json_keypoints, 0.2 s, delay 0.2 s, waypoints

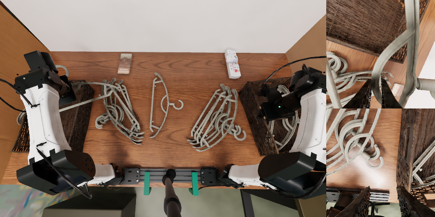R 248 -383 212, -1 0 -100, 15 -99 0, 31. L 334 438 243, 29 35 -89, 84 36 41, 13. Camera 61 31 791, 36 1 -93, 1 -100 -1
{"right": {"points": [249.4, -382.9, 331.9, 244.0, -357.5, 212.0, 251.7, -408.0, 211.8]}, "left": {"points": [299.2, 395.4, 350.0, 347.4, 443.6, 249.9, 319.8, 431.6, 236.3]}}

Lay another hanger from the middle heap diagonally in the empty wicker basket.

{"right": {"points": [249.1, -383.6, 330.9, 243.6, -357.9, 211.0, 251.3, -409.2, 210.9]}, "left": {"points": [287.3, 463.0, 363.0, 335.0, 512.7, 264.2, 322.8, 500.4, 254.2]}}
